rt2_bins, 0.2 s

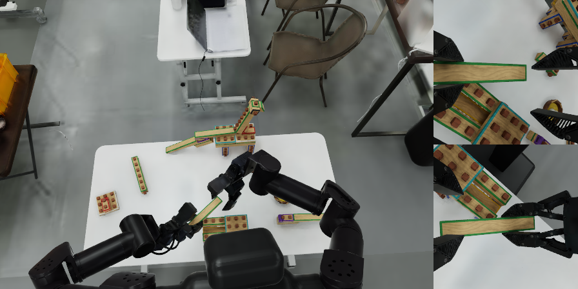R 360 17 240, -27 34 -90, 80 60 -1, 57. L 309 115 181, 37 -44 -82, -76 -65 0, 31. Camera 7 38 1464, 45 -2 -89, -7 -100 -1

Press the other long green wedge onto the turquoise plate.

0 128 128 128 128 128 128 112 124 125 129 128 128 123 255
